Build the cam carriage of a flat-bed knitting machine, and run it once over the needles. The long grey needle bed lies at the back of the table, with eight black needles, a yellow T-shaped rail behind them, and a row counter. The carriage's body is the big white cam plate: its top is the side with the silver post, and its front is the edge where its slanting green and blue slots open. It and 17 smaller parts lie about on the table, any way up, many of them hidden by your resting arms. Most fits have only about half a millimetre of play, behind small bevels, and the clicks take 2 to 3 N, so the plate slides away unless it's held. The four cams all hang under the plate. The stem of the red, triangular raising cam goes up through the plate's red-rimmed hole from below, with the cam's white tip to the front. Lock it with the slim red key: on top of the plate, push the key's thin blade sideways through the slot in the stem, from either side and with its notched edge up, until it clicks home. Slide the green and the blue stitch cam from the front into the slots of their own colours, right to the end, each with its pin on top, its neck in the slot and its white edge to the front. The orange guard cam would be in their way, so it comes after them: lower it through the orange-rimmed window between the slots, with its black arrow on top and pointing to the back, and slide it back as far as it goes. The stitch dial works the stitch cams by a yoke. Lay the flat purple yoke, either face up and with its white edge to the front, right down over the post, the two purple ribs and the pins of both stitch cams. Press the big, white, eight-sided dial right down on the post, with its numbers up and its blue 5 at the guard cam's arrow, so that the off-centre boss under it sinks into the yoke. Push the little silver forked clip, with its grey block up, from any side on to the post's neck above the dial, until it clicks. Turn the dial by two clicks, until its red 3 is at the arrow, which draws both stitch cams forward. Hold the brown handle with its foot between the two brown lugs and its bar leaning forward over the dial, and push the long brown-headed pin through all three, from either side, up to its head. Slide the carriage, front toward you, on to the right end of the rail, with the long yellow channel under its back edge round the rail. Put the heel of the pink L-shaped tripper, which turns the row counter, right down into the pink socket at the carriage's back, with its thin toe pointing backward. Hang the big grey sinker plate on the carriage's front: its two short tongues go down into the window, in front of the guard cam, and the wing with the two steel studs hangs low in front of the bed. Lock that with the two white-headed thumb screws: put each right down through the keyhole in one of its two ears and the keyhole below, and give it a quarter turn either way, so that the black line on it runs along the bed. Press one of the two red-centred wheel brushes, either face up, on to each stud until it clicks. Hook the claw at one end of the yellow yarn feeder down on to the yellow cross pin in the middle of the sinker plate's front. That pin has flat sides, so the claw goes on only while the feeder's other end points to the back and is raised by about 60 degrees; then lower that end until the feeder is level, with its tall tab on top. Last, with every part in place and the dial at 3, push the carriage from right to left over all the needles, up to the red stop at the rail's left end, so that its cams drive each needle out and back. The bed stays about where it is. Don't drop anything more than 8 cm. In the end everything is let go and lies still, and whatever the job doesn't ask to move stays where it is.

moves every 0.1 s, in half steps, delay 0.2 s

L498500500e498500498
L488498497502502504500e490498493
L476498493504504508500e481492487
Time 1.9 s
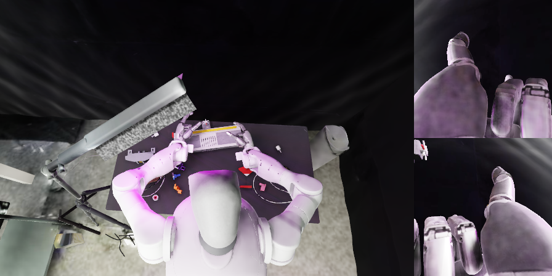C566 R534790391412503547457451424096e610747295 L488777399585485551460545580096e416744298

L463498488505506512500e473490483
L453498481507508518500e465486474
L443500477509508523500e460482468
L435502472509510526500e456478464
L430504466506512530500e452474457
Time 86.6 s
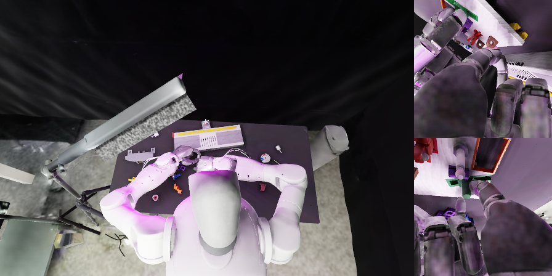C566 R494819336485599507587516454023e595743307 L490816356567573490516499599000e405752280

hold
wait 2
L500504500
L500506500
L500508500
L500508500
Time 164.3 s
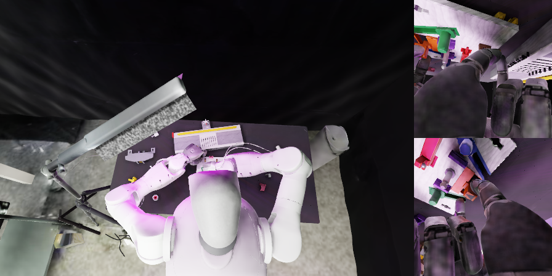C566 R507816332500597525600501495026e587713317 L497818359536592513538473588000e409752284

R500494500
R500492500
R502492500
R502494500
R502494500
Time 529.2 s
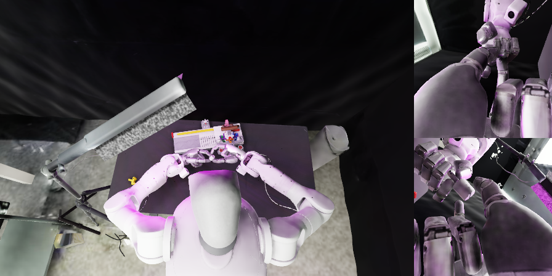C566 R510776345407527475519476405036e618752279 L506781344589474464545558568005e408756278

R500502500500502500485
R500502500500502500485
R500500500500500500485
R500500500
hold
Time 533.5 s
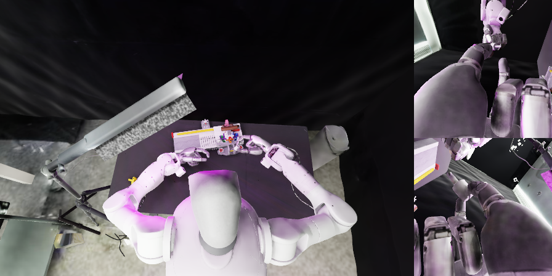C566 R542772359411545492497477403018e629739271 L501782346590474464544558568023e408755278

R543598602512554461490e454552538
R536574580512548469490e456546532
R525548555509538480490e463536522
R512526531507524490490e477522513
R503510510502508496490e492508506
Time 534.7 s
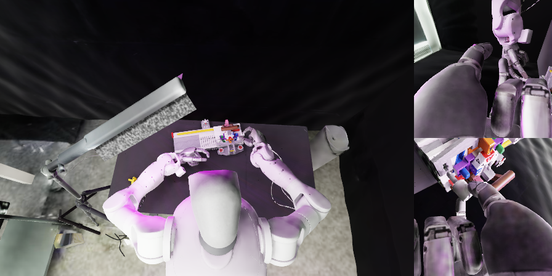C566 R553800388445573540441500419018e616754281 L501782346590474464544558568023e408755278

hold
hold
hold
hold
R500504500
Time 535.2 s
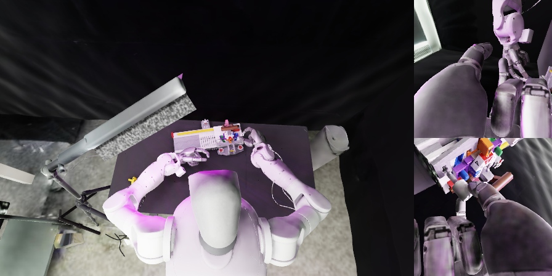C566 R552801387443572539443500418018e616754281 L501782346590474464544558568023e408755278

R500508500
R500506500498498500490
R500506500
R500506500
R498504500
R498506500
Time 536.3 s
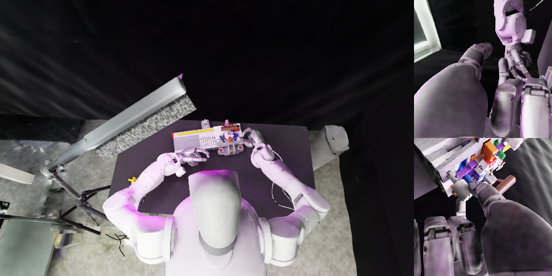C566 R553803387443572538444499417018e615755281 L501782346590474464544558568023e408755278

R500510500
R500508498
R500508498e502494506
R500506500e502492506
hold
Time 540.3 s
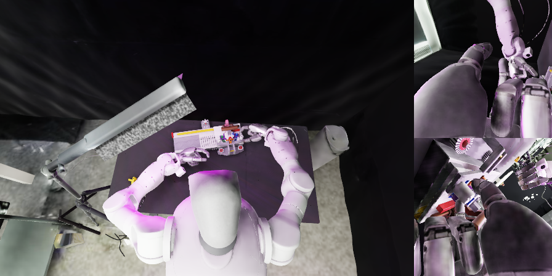C566 R553808387434573483523498403030e601749301 L501782346590474464544558568023e408755278

hold
R502502502498508502500
R502502502498520502500
R504502500500526500500
R504502500500526500500
R502502500500526500500
R502502500500528500500
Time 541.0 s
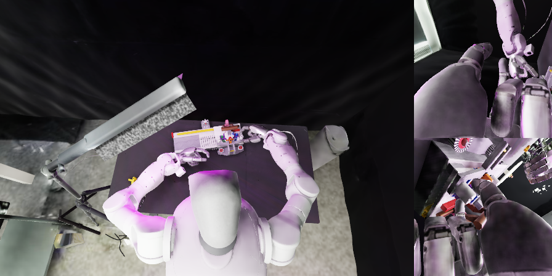C566 R553809387432573492508497400030e606750296 L501782346590474464544558568023e408755278

R504500500500530500500
R504498498502530500500
R502498498502530500500
R502500498500530500500
R500500500500530500500
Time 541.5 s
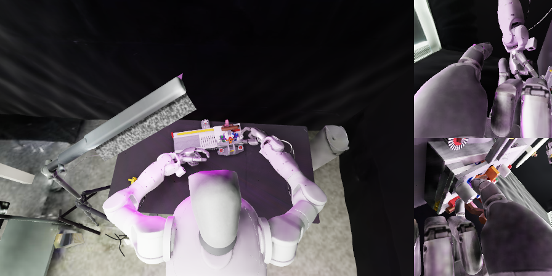C566 R553809387433573511481498402030e613752287 L501782346590474464544558568023e408755278

R500500500500532500500
R500498498500532502500
R500498498500532502500
R500500500500518500469
R500500500500504500469
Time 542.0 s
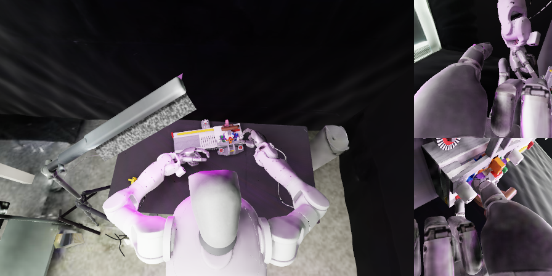C566 R553809387439573531454498411030e615754283 L501782346590474464544558568023e408755278

R502500500500500500484
R502500500500500500484
R500500500500500500484
R500500500
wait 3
R502500500500488500490
R502500500500476500490
R502500502500472500490
R502500502500472500490
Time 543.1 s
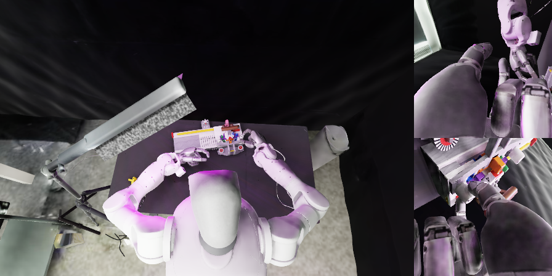C566 R553809387438573529455498411018e615754283 L501782346590474464544558568023e408755278

R500502502500474500490
R500502500500474500490
R500502500500474500490
R500502500500474500490
R500502500500474498490
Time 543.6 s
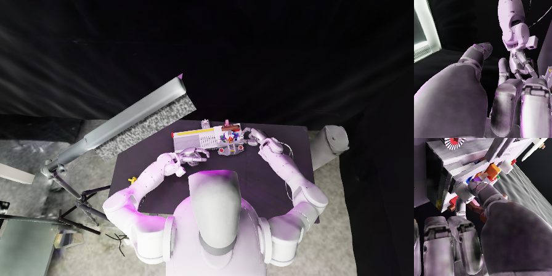C566 R553809387432572513479498402018e613752287 L501782346590474464544558568023e408755278

R500502500498474498490
R500502500498476500490
R498502500500476500490
R498502500500476498490
R498502500500478498490
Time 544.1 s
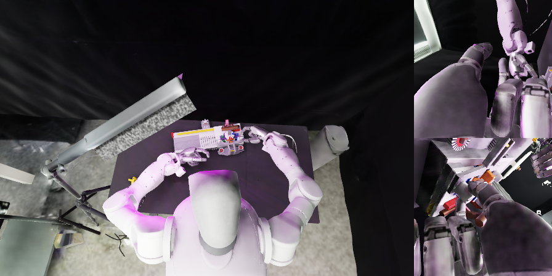C566 R554809387431572496503498400018e608750294 L501782346590474464544558568023e408755278

R500502500500478500490
R500504500498476500490
R498504500498486498516
R500504500500494500516
R500504500500496502514
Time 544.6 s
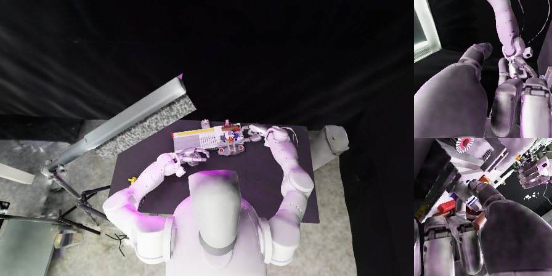C566 R554809387434573484522498402018e600748301 L501782346590474464544558568023e408755278

hold
hold
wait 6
R508492502500500500500
R516482505
R520478507
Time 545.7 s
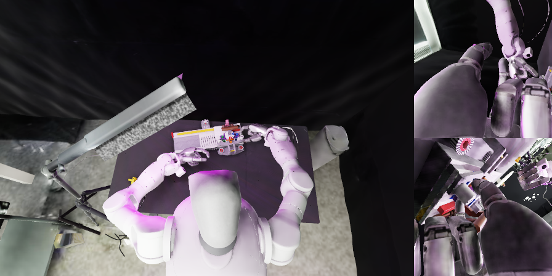C566 R554809387434573483522497403030e600748302 L501782346590474464544558568023e408755278

R520478505
R520478507
R514486505
R504494502
hold
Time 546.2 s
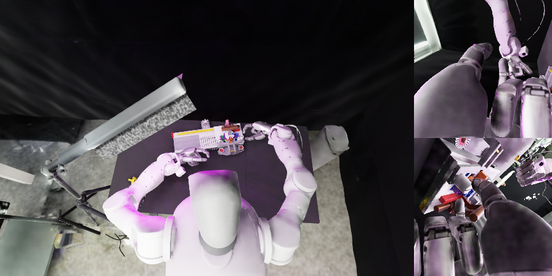C566 R558804388435574483522497402030e602746301 L501782346590474464544558568023e407755278

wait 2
L494508500500498506500e494496498
L476530499501496520500e480484491
L450558495502490538500e465468480
L422576494505484554500e452452469
L390588492506480566500e444438461
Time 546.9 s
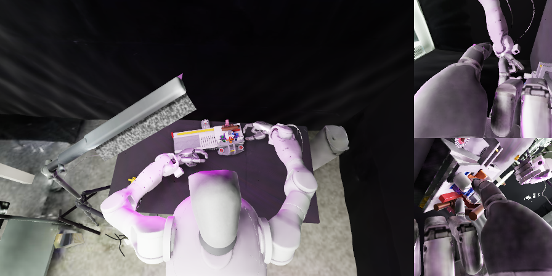C566 R558804388435574483522497402030e603746301 L498787346593484466536562569023e404752276

L358588488506476572500e442424453
L333576485508472577500e445412445
L315556480508470579500e453404439
L307532476510468575500e463400438
L313506470512468569500e473402438
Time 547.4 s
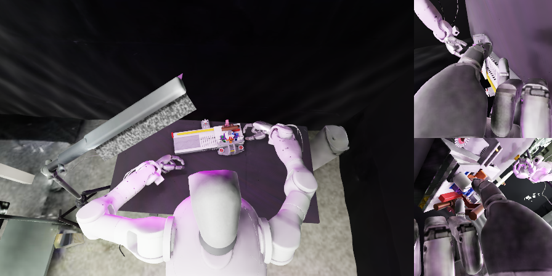C566 R558804388435574483522497402030e603746301 L463809342587547487477562575023e391734265

L327482469513470561500e485406439
L349468470513472551500e495416446
L379462471512476541500e500430456
L415468473508482530500e504446468
L451478485505490516500e503470480
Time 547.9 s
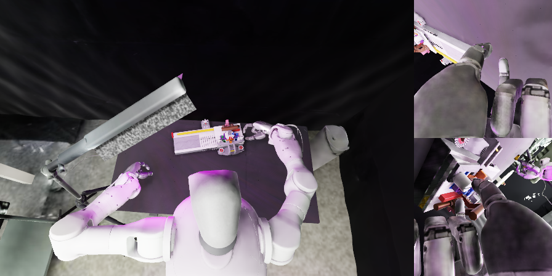C566 R558804388435574483522497402030e603746301 L419807335548586515431527567023e386711250

L482492493502496506500e502488492
L496498500
hold
hold
hold
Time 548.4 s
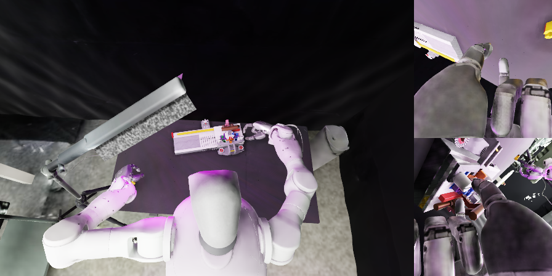C566 R558804388435574483522497402030e603746301 L410804332537591520424517562023e386704246

L478516497502496506500e500506504
L435554484509488521500e497524514
L410580469512484529500e497536520
L432564468509490523500e497530516
L475528483503496510500e500514506
L496506496
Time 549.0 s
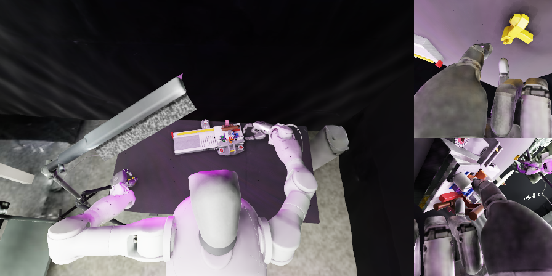C566 R558804388435574483522497402030e603746301 L396814328521593529418501557023e386708248

hold
hold
hold
L502504502500500500509
L502508504500502500509
L504510504500502498505
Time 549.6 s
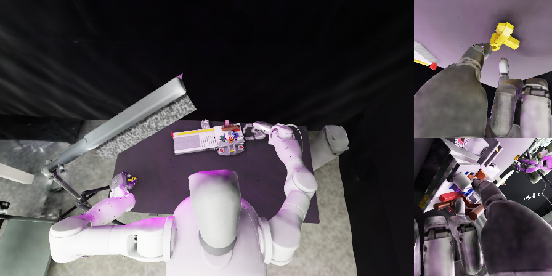C566 R558804388435574483522497402030e603746301 L394817327518594530417499556025e386710249

L504510502
L504508502
L502508502
L502508502500502500500
L502506502
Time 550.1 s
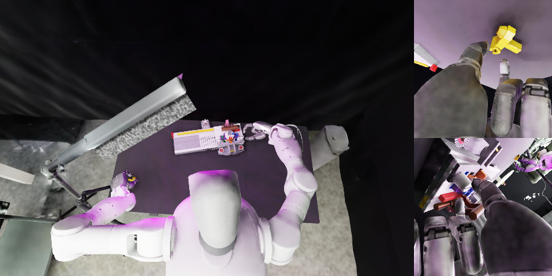C566 R558804388435574483522497402030e603746301 L395819328520593530417499556031e386712250

L502506500
L502508500
L502508502
L502508502
L502506502
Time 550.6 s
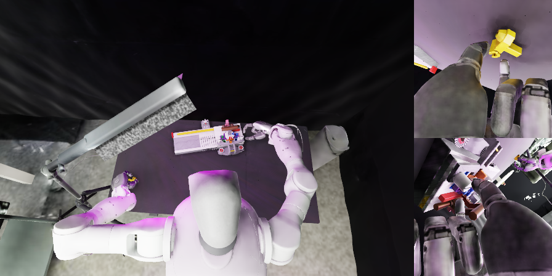C566 R558804388435574483522497402030e603746301 L395821328520593530418499557031e386714251

L502506502
L502506502
L502504500500500500468
L500502500500500500468
L500500500500500500491
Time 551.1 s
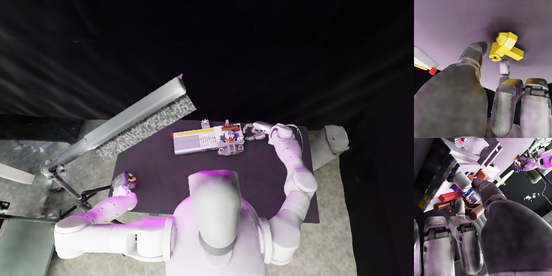C566 R558804388435574483522497402030e603746301 L396822329520593530418499557022e386715252

L500500500500500500491
L500500500500500500491
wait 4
L522486505496500492491e500490496
L571448516489500473491e499470488
L613414518486504461491e501454480
L596424509490508467491e501462482
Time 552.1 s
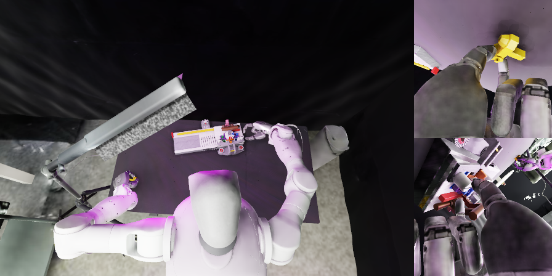C566 R558804388435574483522497402030e603746301 L400819330525593527418506557012e386714251

L540466502495504486491e500484492
L506492502
hold
hold
hold
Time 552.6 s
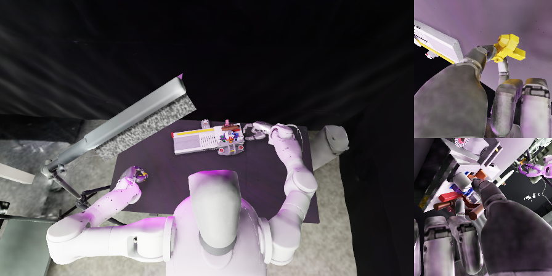C566 R558804388435574483522497402030e603746301 L415808331542588520422524558012e386708249

L512504501500502496491e500506504
L546514504495504484491e499520512
L590522507490508467491e499540524
L634522511486514453491e502556532
L670512511485516439491e506572540
L696490511484518427491e514584543
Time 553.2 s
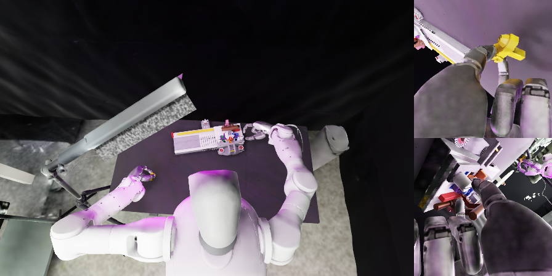C566 R558804388435574483522497402030e603746301 L429811332558580513431540560012e386714252

L708464505482518417491e522592543
L708430507485516409491e532594542
L692400510487514405491e540594540
L664378513489510405491e546590535
L627368515491506407491e551582527
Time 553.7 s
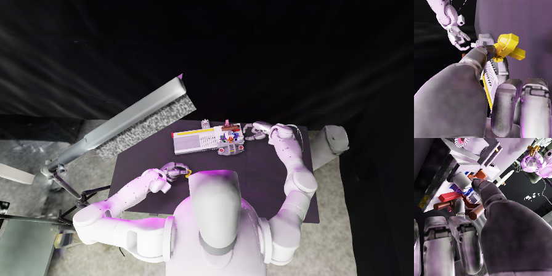C566 R558804388435574483522497402030e603746301 L481801335598519493489581557012e391736263

L589372519492504417491e549570521
L557390519494500432491e545556516
L533418518495498448491e535540512
L515452511496500470491e522524507
L504482504499500488491e508510502
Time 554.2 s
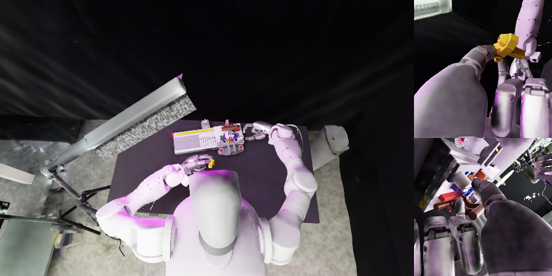C566 R558804388435574483522497402030e603746301 L507769340584446491551570551012e403755269

hold
hold
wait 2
R500474502500500500500e514490495
R500426502e537474486
R504418500e541470482
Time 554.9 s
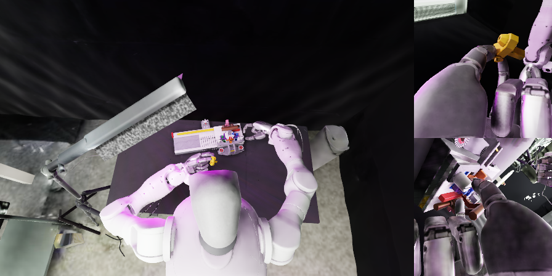C566 R558803388435574483522497402030e603745301 L508765341578438491557565550012e405757270

R504460498e521484491
R502494498
hold
hold
hold
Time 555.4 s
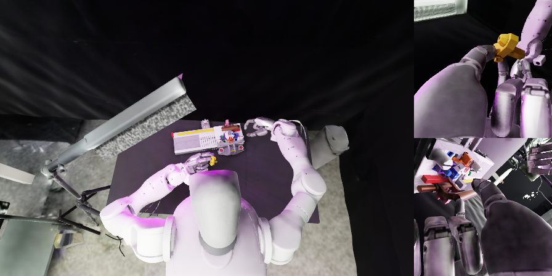C566 R558791388435574483522497402030e609741299 L508765341578438491557565550012e405757270

R496500498498500502500e500502500
R486502491496502508500e500506496
R471506482493502514500e500514492
R459508476489504521500e501520488
R450508467485504527500e501526484
R444508459480506533500e501530478
R440504453476508539500e504534472
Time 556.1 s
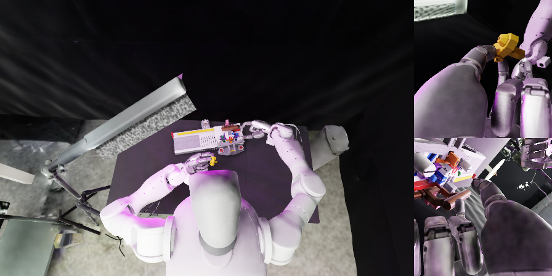C566 R551792384425563480520493402030e609745296 L508765341578438491557565550012e405757270

R441500449472508541500e502536470
R443496447468508542500e502538466
R445492443466508544500e502538462
R451490441461510546500e504536458
R459486444457510546500e504534454
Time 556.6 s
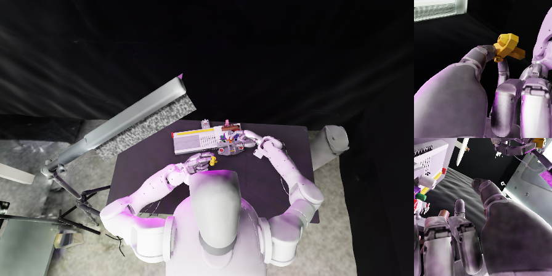C566 R535791371406524475519475405030e610754288 L508765341578438491557565550012e405757270

R467484446455508546500e503532452
R473484446455508546500e503530452
R479482449456508544500e505526450
R484482455456506542500e505522452
R490484457458504540500e502518454
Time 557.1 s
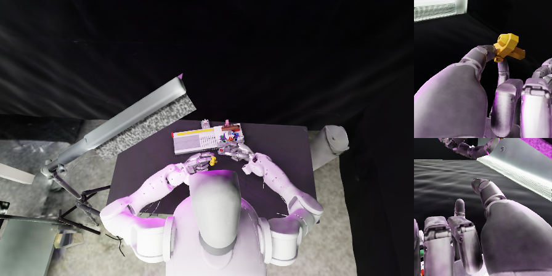C566 R526786356405473484529449419030e611762276 L508765341578438491557565550012e405757270

R494484462460504538500e502516456
R498486466462502534500e502512458
R500488470466502530500e502510462
R501490474473502527500e504506468
R501492480479500521500e501504476
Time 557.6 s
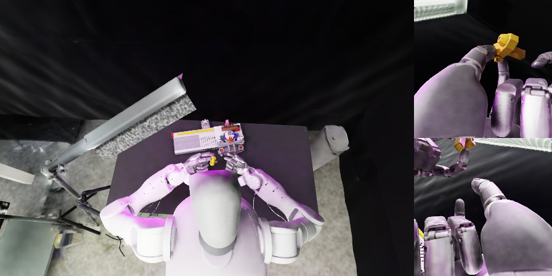C566 R524781346421439505547435440030e612767265 L508765341578438491557565550012e405757270

R501494486485500513500e501502482
R502496492492500508500e501502488
Re500500496
hold
hold
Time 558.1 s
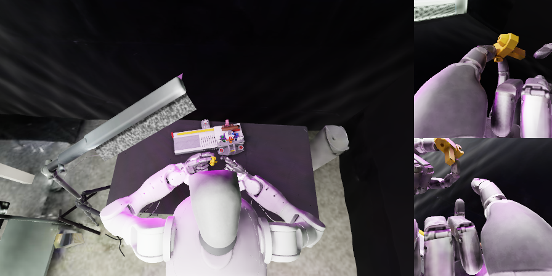C566 R524780343431430515556434450030e612768259 L508765341578438491557565550012e405757270

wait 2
R486496491491500510500e492508492
R459484472472496531500e477524475
R442476457458494544500e466532460
R454480463466496536500e472524464
R481492485485498515500e487510485
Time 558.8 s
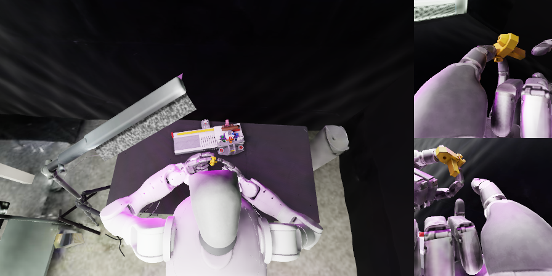C566 R519777339442422524567437460030e610770256 L508765341578438491557565550012e405757270

R496498498
hold
hold
hold
R494492504500500504500
